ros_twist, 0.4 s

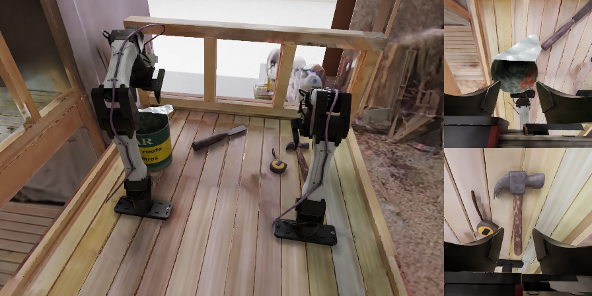R 367 -289 75, 27 5 -96, 14 -99 -1, 67. L 272 325 292, 45 -1 -89, 2 -100 2, 87. Camera -584 -94 781, 77 12 -62, 16 -99 0

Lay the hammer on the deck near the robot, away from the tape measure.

right_twist: {linear: {x: -0.039, y: -0.001, z: -0.108}, angular: {x: 0.00, y: 0.02, z: 0.01}}
right_gripper: {position: 0.058}
left_twist: {linear: {x: 0.000, y: 0.000, z: 0.000}, angular: {x: 0.00, y: 0.00, z: 0.00}}
left_gripper: {position: 0.087}
